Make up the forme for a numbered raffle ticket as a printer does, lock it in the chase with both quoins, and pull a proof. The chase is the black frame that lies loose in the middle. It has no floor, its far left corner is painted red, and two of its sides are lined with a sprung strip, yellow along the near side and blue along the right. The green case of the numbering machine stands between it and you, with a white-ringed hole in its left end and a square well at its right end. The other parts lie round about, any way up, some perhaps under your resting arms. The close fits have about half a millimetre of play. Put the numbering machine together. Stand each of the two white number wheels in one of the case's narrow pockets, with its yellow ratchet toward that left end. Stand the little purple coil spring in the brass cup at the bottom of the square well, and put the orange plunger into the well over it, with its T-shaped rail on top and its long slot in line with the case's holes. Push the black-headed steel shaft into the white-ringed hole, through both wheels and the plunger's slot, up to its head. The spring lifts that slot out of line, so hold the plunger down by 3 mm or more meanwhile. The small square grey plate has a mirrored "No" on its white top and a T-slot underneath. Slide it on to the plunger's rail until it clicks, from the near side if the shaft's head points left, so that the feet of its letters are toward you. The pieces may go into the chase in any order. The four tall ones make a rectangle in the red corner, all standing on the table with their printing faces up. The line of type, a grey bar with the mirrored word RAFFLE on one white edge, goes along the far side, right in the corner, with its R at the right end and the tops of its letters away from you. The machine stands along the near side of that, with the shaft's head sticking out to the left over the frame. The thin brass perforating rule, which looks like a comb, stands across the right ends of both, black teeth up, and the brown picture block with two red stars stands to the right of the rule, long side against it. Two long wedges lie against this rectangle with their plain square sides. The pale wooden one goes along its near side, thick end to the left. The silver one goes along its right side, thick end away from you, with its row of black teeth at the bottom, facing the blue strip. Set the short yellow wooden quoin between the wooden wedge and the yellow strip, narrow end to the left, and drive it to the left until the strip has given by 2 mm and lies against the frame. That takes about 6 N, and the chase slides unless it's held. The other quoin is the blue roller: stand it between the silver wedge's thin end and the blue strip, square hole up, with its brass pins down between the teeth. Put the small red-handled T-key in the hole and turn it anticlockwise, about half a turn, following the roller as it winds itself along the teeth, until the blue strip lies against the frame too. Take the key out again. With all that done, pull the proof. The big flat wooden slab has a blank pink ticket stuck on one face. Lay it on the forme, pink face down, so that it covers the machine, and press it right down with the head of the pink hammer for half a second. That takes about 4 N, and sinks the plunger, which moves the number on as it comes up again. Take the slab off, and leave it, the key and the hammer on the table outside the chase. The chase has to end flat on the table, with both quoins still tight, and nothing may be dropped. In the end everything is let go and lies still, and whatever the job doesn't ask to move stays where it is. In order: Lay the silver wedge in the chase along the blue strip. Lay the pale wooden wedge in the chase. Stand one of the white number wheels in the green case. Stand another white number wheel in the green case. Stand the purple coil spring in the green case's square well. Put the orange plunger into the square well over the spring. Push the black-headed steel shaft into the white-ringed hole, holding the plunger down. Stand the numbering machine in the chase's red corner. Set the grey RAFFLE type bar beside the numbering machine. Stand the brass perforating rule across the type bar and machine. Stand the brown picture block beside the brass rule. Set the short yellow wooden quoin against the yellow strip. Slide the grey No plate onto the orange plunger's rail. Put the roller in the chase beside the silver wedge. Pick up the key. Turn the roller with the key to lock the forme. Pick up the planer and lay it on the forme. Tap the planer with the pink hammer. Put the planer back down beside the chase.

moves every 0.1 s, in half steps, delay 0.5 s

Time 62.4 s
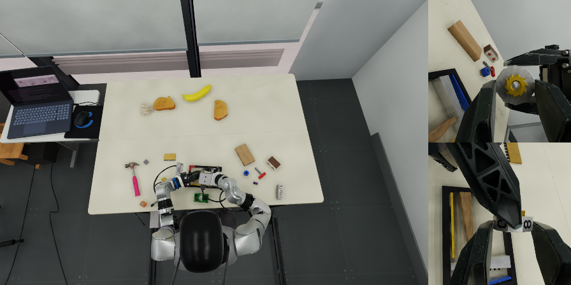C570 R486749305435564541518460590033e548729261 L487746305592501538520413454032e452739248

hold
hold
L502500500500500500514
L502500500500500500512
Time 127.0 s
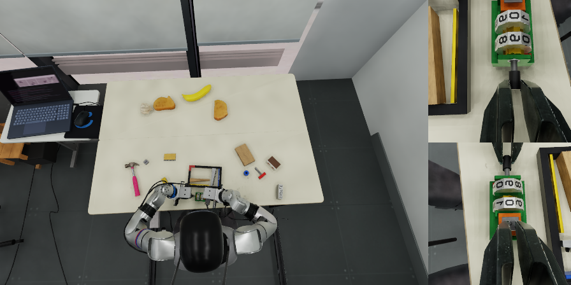C570 R490767279433574506512502599006e554731250 L473771280563577495491500400009e423725243

L506500498
L506500498
L506500498
L506500498
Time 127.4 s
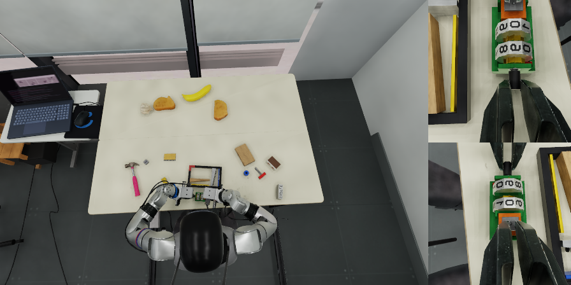C570 R490767279433574506512502599006e554731250 L475771280563577494491500400009e424726244

L506500498
L504498498
hold
hold
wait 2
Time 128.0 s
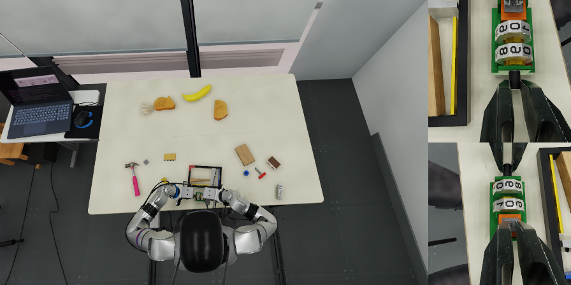C570 R490766279433574506512502599006e554731250 L475771280563577495491500400009e424726244

R500488500 L500500498502500500514
R500478500 L500500498500500500508
R514466499500500498540 L496490500500500500505
R528464496500498496540 L490484501
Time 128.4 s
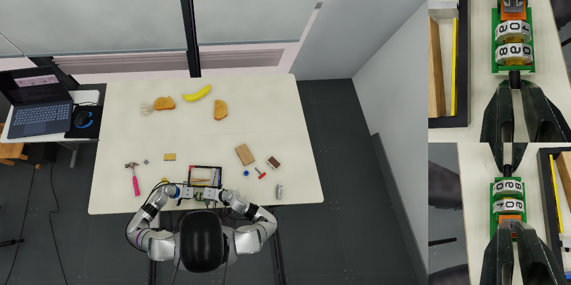C570 R490766279433574506512502599006e554731250 L476771280563578495491500400009e424726244

R530470496502496498529 L486474501
R522482498502494500510 L486470501
R516492499 L486472501
R512494499502496500500 L488476501
R510496501 L490482501
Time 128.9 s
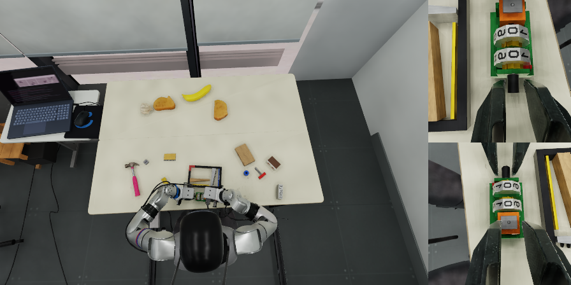C570 R492763278435576506512502599038e555730251 L476770279563577495490501400017e423725244

R506496500 L490484501
R500496500 L488484501
L488484503
L488486501
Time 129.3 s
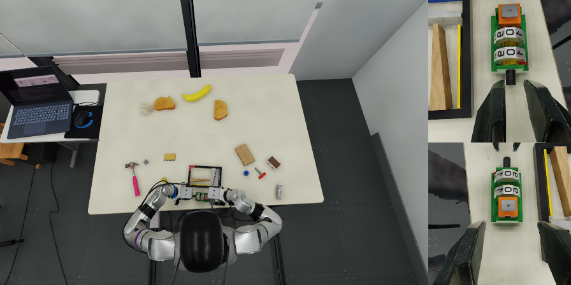C570 R496761278436577505510501600048e558728250 L474765279563577495490502400017e422723243

L492490501
L492494503
L494498502
L494498502
